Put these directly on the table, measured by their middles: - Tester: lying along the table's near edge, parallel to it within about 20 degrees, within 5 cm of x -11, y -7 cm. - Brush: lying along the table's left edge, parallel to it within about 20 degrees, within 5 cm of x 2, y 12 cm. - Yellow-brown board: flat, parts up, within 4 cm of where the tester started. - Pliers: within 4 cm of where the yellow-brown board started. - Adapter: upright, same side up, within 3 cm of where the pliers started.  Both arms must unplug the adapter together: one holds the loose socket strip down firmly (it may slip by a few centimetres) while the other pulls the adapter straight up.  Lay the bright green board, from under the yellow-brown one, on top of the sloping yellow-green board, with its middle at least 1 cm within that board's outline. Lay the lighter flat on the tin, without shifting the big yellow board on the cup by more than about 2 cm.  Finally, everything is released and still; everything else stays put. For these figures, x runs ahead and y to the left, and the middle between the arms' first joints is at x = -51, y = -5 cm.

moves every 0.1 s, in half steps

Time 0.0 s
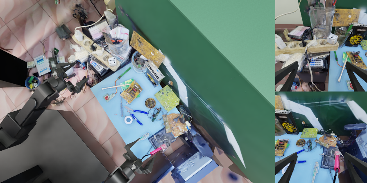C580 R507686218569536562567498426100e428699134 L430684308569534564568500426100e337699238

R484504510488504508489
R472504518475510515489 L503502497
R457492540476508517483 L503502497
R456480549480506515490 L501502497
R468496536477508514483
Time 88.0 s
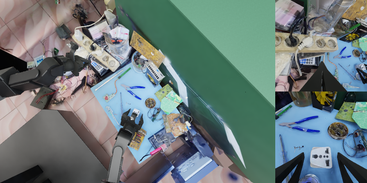C580 R494725259534559573591500458070e471683148 L440685319566567535567469432000e335669292

R496496501
R499494503
R501494504
R499494504
R499494503
R501494502
R499494503
R499494504e494506500
R499496504
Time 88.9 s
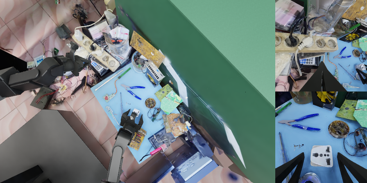C580 R494726259533561572591499459070e471684149 L440685319566567535567469432000e335669292

R499496503
R492500503
R492500503
R493500505
R493500505
R491476499
R489452493
R492424507510496499500
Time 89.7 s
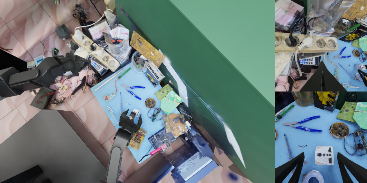C580 R492723259532562572591500459070e471684148 L440685319566567535567469432000e335669292

R501416515515496495500
R511432532519496493488
R513442555523494494488
R519450567525496493494
R517458573524498496492
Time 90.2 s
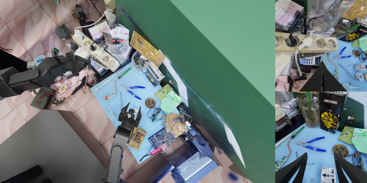C580 R493706269531544584594502465055e473682152 L440685319566567535567469432000e335669292

R510470571523496498492
R513468569522496497495
R519468567520498497492
R517466568522496497492
R515468569522496497495
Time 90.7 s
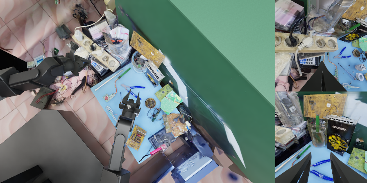C580 R493696286526523594596504472039e473680164 L440685319566567535567469432000e335669292

R517472568520498497491
R517472568518498498490
R517472566518496498495
R516486541511500501500
R519498536503502501500e493488541
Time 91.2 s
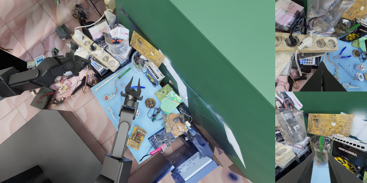C580 R495689300523507597597505477029e474676177 L440685319566567535567469432000e335669292

R513498538504500501500
R513494544506502500500
R512488536
R514498527
R512504521
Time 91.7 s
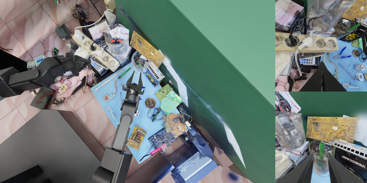C580 R497688307523504597597506477029e473673185 L440685319566567535567469432000e335669292

R510504522
R506498523
R505498521
R505500521
R505500521
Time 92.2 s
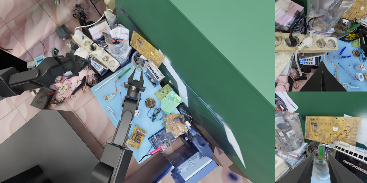C580 R498688310523504597597506477029e473671189 L440685319566567535567469432000e335669292

R501500516
R501498508
R499500504
R499500504
R499500504
R499500504
R499500504
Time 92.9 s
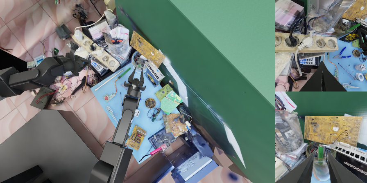C580 R499689312524504597597507476029e473670191 L440685319566567535567469432000e335669292

R499496504
R499496504
R499496504
R499496504
R499496504
R499496504
R499496503
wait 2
R501500510
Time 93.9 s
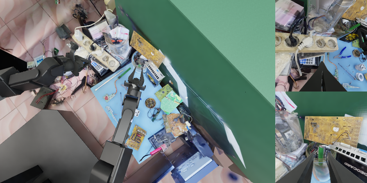C580 R499689312523504597597506476029e473669192 L440685319566567535567469432000e335669292

R502500518
R504502524
R506502523
R510508522
R511510519
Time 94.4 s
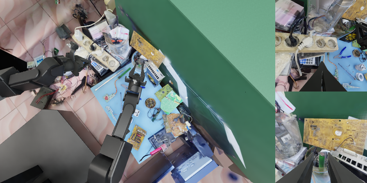C580 R500688318523503597597507477029e472665198 L440685319566567535567469432000e335669292

R508508510
R505506502
R502506499500500500471
R502506499500500500471
R500504500498500501485
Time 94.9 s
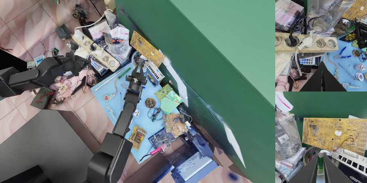C580 R500688319523503597597507476011e472663200 L440685319566567535567469432000e335669292

R500502500498500501490
R500502500500500500490
R500502500500500500490
R504498492
R507496485
R507484483
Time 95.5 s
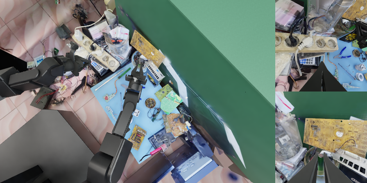C580 R500688319523504597597506477011e472663200 L440685319566567535567469432000e335669292

R506472481
R504466482
R502460482
R507450483
R509446482e522500471
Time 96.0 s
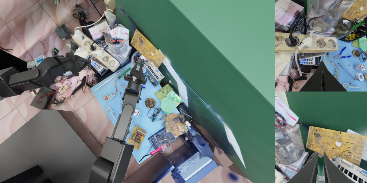C580 R500678317523505597597506477011e474665195 L440685319566567535567469432000e335669292

R509446482e522498473
R505450484
R499468490
R498480494
R504496492
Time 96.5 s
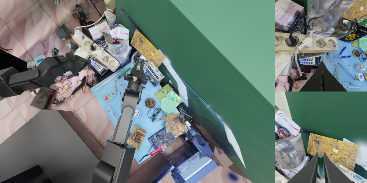C580 R500671316523504597597506477011e476664192 L440685319566567535567469432000e335669292

R506498492
R506498492
R506498492
R506498492
R506500494
R503502497
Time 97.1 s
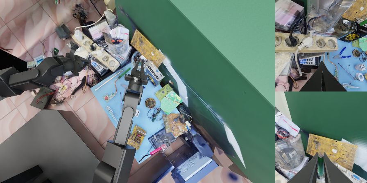C580 R501670315523503597597506477011e477665191 L440685319566567535567469432000e335669292

hold
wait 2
R493502473488498496490
R488502447478494491490
R488502434474492486490
R489516438469492483490
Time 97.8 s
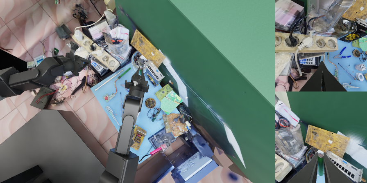C580 R501672307522518596598499478011e481666184 L440685319566567535567469432000e335669292

R487522456468490481490
R491528467468490481490
R502536474467490484490
R514532478466492482490
R523524481468494479490
